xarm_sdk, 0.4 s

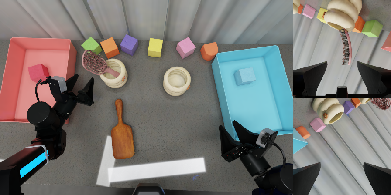R 351 -231 229, 86 46 -22, -25 75 61, 76. L 507 232 187, 89 -39 -23, 30 88 -37, 70. Camera 308 6 855, 20 2 -98, 2 -100 -2
right.set_servo_cartesian([351.3, -230.7, 228.8, 110.0, 49.7, 133.8])
right.set_gripper_position(767)
left.set_servo_cartesian([507.3, 232.2, 186.8, -122.5, 64.2, -143.7])
left.set_gripper_position(706)

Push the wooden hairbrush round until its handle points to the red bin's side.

right.set_servo_cartesian([351.2, -230.5, 229.0, 110.0, 49.7, 133.8])
right.set_gripper_position(775)
left.set_servo_cartesian([493.2, 210.6, 166.6, -147.5, 71.7, -182.6])
left.set_gripper_position(711)
